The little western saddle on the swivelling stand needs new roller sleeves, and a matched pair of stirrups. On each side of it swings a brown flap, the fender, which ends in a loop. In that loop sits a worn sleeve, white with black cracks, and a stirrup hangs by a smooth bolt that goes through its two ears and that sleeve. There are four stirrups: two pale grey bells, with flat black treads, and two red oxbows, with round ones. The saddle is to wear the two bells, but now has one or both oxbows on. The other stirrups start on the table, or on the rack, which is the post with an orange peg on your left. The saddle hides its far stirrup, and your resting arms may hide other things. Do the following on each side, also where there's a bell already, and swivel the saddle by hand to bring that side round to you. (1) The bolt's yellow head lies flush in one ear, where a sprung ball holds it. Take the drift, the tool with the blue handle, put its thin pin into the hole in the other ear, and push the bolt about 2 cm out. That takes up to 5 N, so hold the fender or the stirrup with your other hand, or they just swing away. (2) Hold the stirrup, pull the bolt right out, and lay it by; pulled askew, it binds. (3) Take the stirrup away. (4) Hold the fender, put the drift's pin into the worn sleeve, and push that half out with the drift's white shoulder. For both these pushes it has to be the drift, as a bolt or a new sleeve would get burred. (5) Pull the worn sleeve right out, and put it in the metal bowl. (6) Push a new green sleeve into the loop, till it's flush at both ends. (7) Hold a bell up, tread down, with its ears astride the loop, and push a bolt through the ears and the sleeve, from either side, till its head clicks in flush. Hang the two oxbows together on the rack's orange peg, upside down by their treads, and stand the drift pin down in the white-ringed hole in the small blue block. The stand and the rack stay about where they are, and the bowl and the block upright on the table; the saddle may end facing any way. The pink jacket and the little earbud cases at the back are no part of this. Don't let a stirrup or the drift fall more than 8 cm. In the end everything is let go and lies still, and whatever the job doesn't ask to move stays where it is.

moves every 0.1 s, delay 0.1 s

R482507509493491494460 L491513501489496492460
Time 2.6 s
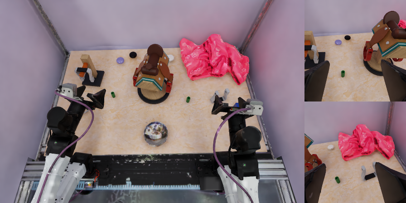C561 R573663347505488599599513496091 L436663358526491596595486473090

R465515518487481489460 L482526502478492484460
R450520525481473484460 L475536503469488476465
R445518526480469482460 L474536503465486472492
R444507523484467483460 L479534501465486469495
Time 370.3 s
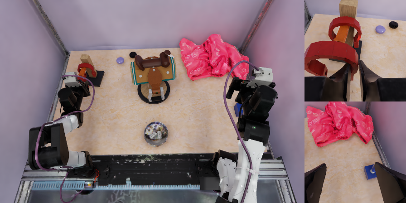C561 R589664360520526595598499480089 L409699392497509600599489504012

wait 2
L501501510501500502490
L502502521502500504490
L504502531503499505490
L505494539504499505490
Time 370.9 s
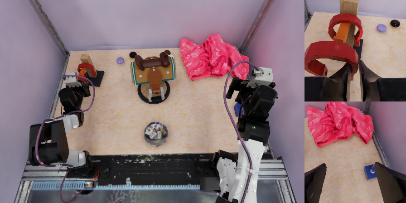C561 R589664360520526595598499480089 L408705395496513599599489505012

L507482544507500505490
L507477545508500504490
L505480534507500504490
L507481523506501504490
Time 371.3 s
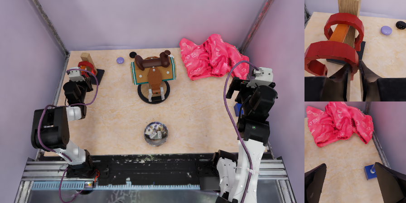C561 R589664360520526595598499480089 L409705406496511599599490505012

L505488512505501503490
L504494509504500503490
L504498510504500503490
L504503510503500503490
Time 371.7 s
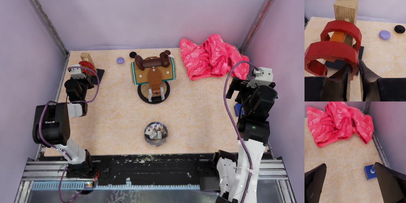C561 R589664360520526595598499480089 L409705407496509599599490505012

L505504509503501503490
L506507508502501503490
L507507506501501503490
L507506504
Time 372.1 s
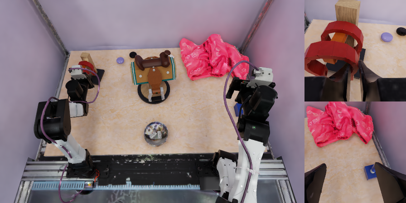C561 R589664360520526595598499480089 L408706409495505600599491506012

L508506503498502502490
L508506502497502502490
L508506502497502502490
L508506502497502502490
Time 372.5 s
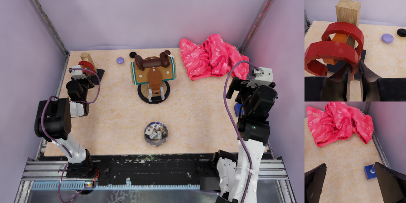C561 R589664360520526595598499480089 L408706409494504600599492506012

L508506502498502501514
L506506501498502501510
L506506500498502500508
L503503499
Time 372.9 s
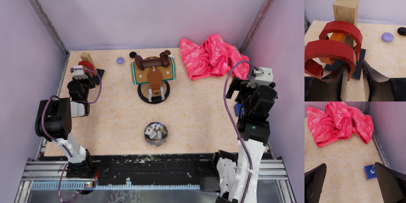C561 R589664360520526595598499480089 L409706409494505600600494506022

L502502494
L502501490
L502501486
L502501481
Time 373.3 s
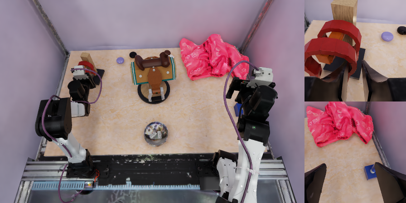C561 R589664360520526595598499480089 L410707409494505600600494506021

L502496470
L502496460
L500490451499501499539
L498487447498502498539
